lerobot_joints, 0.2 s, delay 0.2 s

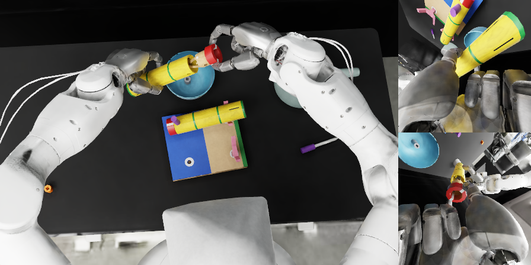R joints 85 -42 19 80 -71 22 -11, 579 -65 292, -1 68 -74, -100 3 4, 45, tips -59 -64 200, -56 -121 200, -30 -76 98, -10 -80 92, 9 -86 81. L joints 114 -33 -38 76 -51 0 -1, 576 88 197, -6 -44 -90, 100 -3 -5, 45, tips -49 70 195, -50 126 196, -25 80 96, -5 82 91, 13 87 82. Camera 124 27 1283, 26 -3 -96, -11 -99 0
{"right_j1.pos": 85.2, "right_j2.pos": -42.3, "right_j3.pos": 19.3, "right_j4.pos": 80.0, "right_j5.pos": -71.3, "right_j6.pos": 21.7, "right_j7.pos": -10.7, "right_grip.pos": 47, "right_thumb_x.pos": -59.2, "right_thumb_y.pos": -64.4, "right_thumb_z.pos": 200.1, "right_index_x.pos": -56.5, "right_index_y.pos": -121.4, "right_index_z.pos": 199.6, "right_middle_x.pos": -30.1, "right_middle_y.pos": -76.1, "right_middle_z.pos": 98.2, "right_ring_x.pos": -9.9, "right_ring_y.pos": -80.0, "right_ring_z.pos": 91.6, "right_little_x.pos": 9.1, "right_little_y.pos": -86.1, "right_little_z.pos": 81.0, "left_j1.pos": 113.6, "left_j2.pos": -32.6, "left_j3.pos": -38.3, "left_j4.pos": 75.7, "left_j5.pos": -50.5, "left_j6.pos": -0.5, "left_j7.pos": -0.8, "left_grip.pos": 46, "left_thumb_x.pos": -49.2, "left_thumb_y.pos": 69.5, "left_thumb_z.pos": 195.2, "left_index_x.pos": -49.6, "left_index_y.pos": 126.1, "left_index_z.pos": 196.0, "left_middle_x.pos": -24.9, "left_middle_y.pos": 80.0, "left_middle_z.pos": 96.4, "left_ring_x.pos": -5.0, "left_ring_y.pos": 81.8, "left_ring_z.pos": 91.4, "left_little_x.pos": 13.4, "left_little_y.pos": 87.1, "left_little_z.pos": 81.5}

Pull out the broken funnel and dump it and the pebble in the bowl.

{"right_j1.pos": 85.6, "right_j2.pos": -43.3, "right_j3.pos": 19.7, "right_j4.pos": 80.0, "right_j5.pos": -70.9, "right_j6.pos": 22.7, "right_j7.pos": -10.0, "right_grip.pos": 39, "right_thumb_x.pos": -59.2, "right_thumb_y.pos": -64.4, "right_thumb_z.pos": 200.1, "right_index_x.pos": -56.5, "right_index_y.pos": -121.4, "right_index_z.pos": 199.6, "right_middle_x.pos": -30.1, "right_middle_y.pos": -76.0, "right_middle_z.pos": 98.3, "right_ring_x.pos": -9.9, "right_ring_y.pos": -80.0, "right_ring_z.pos": 91.6, "right_little_x.pos": 9.1, "right_little_y.pos": -86.1, "right_little_z.pos": 81.0, "left_j1.pos": 113.0, "left_j2.pos": -33.4, "left_j3.pos": -38.8, "left_j4.pos": 75.3, "left_j5.pos": -51.1, "left_j6.pos": -0.8, "left_j7.pos": 0.2, "left_grip.pos": 37, "left_thumb_x.pos": -49.1, "left_thumb_y.pos": 69.5, "left_thumb_z.pos": 195.2, "left_index_x.pos": -49.5, "left_index_y.pos": 126.0, "left_index_z.pos": 195.9, "left_middle_x.pos": -24.8, "left_middle_y.pos": 79.9, "left_middle_z.pos": 96.5, "left_ring_x.pos": -4.9, "left_ring_y.pos": 81.8, "left_ring_z.pos": 91.5, "left_little_x.pos": 13.4, "left_little_y.pos": 87.1, "left_little_z.pos": 81.5}
